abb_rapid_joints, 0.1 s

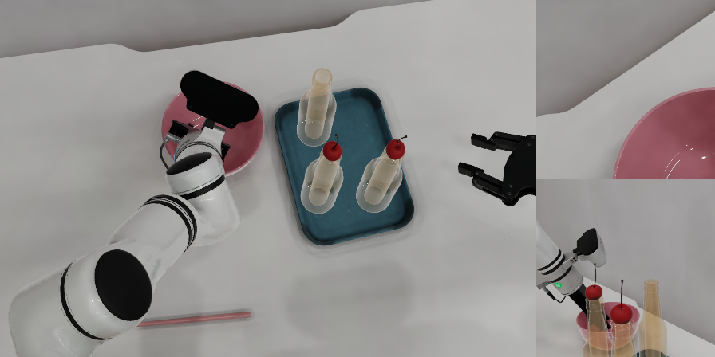R joints 45 77 -56 49 -86 -94 21, 375 -253 194, 58 75 -31, 79 -61 0, 35. L joints -82 -114 10 -29 -78 28 136, 527 89 48, 54 1 -84, -48 -82 -32, 22. Camera 120 57 1033, 31 -6 -95, -18 -98 0
T_ROB_R: MoveAbsJ [44.8,77.0,-55.6,49.0,-86.0,-94.0,21.2], vmax, fine, tool0;
T_ROB_R: g_MoveTo 35.2;
T_ROB_L: MoveAbsJ [-81.9,-114.4,9.6,-29.4,-78.2,27.8,136.3], vmax, fine, tool0;
T_ROB_L: g_MoveTo 22.0;

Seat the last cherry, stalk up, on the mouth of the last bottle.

T_ROB_R: g_MoveTo 34.0;
T_ROB_L: MoveAbsJ [-89.7,-101.9,11.6,-51.9,-70.3,31.7,120.2], vmax, fine, tool0;
T_ROB_L: g_MoveTo 17.9;
